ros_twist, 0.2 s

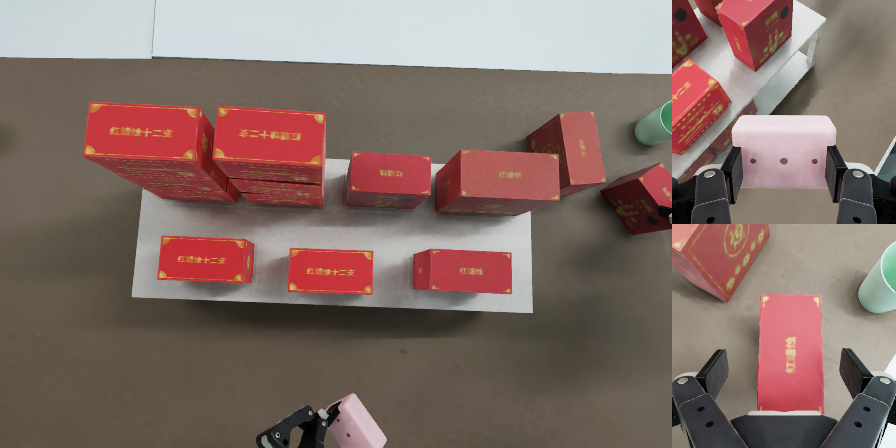R 632 -620 137, 41 28 -87, 57 -82 1, 88. L 310 -19 376, 37 -49 -79, -80 -60 0, 54. Camera 473 13 876, 14 -3 -99, 1 -100 3

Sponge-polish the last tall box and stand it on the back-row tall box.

right_twist: {linear: {x: -0.001, y: 0.001, z: -0.002}, angular: {x: 0.00, y: 0.00, z: 0.00}}
right_gripper: {position: 0.088}
left_twist: {linear: {x: 0.000, y: 0.000, z: 0.000}, angular: {x: 0.00, y: 0.00, z: 0.00}}
left_gripper: {position: 0.014}
